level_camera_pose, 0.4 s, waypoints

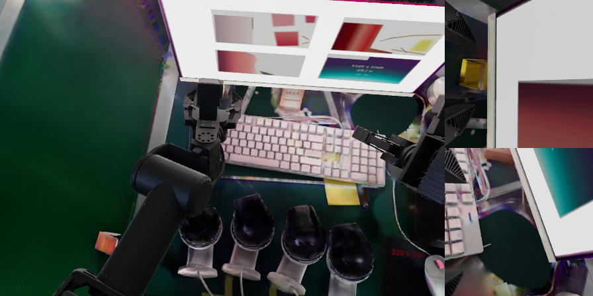R 346 790 337, -9 80 59, 92 30 -27, 107. L -18 796 458, 6 51 86, 100 1 -7, 82. Camera 839, 0 93 37, 100 0 0
R586698334491580559592530473107 L495699365506551586600501493082

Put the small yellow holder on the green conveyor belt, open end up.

R587698334491580559592530473108 L497703372504551586600501495077
